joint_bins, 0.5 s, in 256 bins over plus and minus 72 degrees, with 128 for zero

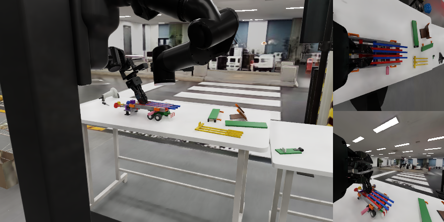R joints 40 -62 22 -145 -115 -32 11, 351 -152 310, 90 43 -7, -5 -6 -100, 26. L joints -40 21 -51 -78 -15 29 -69, 471 16 83, -4 -51 -86, -100 9 0, 10. Camera -728 -628 412, 89 37 -27, 39 -92 0

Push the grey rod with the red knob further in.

128 128 128 128 128 128 128 69 127 133 130 118 128 133 123 63
